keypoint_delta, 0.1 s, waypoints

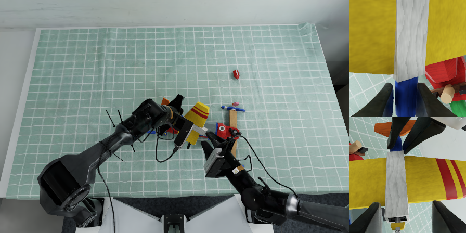R 108 739 203, -51 29 81, 31 -82 49, 40. L 10 769 296, 29 90 32, -48 43 -76, 17. Camera 928, 0 93 36, 100 0 0

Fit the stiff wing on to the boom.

R508490493482496487494497498 L501500499505494512491506492
